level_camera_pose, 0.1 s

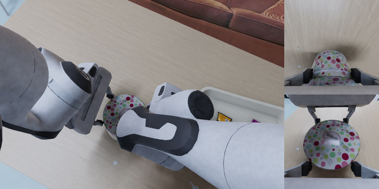R 11 793 285, -40 89 20, 31 -7 95, 78. L -115 796 326, 51 85 -10, 31 -7 95, 78. Camera 873, 0 90 43, 100 0 0
R503698321460589520531493595078 L471699331551585490531493595078

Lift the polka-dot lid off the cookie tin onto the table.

R498695322458589519530494595074 L475696330553584487533494594073
